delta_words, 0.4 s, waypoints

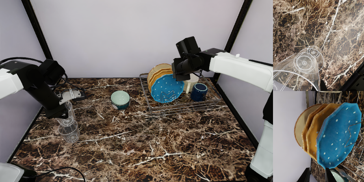R 191 426 639, -15 69 71, 11 73 -68, 24. L -286 475 400, 15 98 16, 52 6 -85, 5. Camera 667, 0 65 76, 100 0 0

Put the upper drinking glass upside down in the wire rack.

R close 1 L right 52 up 30 away 19 tipaway 5 tipright 15 close 5
